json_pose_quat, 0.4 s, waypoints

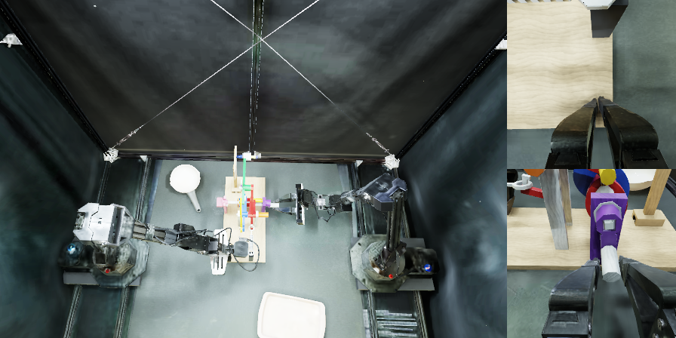R 202 -96 56, 2 97 -25, 100 0 6, 18. L 14 73 21, 1 -36 -93, -100 -1 0, 0. Camera -218 11 1249, 43 -1 -90, 2 -100 2
{"right": {"position": [0.202, -0.096, 0.056], "rotation": [0.417, -0.546, -0.570, -0.450], "gripper": 0.018}, "left": {"position": [0.014, 0.073, 0.021], "rotation": [0.130, 0.699, -0.690, 0.133], "gripper": 0.000}}

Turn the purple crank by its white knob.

{"right": {"position": [0.202, -0.127, 0.064], "rotation": [0.415, -0.548, -0.569, -0.451], "gripper": 0.034}, "left": {"position": [0.013, 0.071, 0.028]}}
